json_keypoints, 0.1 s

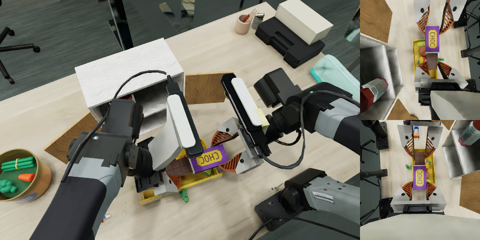R 181 -121 111, 13 70 -71, 98 -17 1, 51. L 206 11 112, -10 -46 -88, -98 22 -1, 42. Camera 66 58 659, 41 -21 -89, -46 -89 0
{"right": {"points": [166.0, -204.9, 196.2, 146.6, -115.3, 111.1, 216.1, -127.5, 111.7]}, "left": {"points": [217.3, 66.8, 217.6, 175.7, 18.0, 111.5, 236.0, 4.6, 112.0]}}

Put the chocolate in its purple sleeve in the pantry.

{"right": {"points": [165.4, -202.1, 197.9, 146.1, -109.5, 116.4, 213.7, -120.2, 117.1]}, "left": {"points": [215.5, 51.4, 222.0, 179.4, -4.0, 119.2, 224.9, -14.5, 119.5]}}
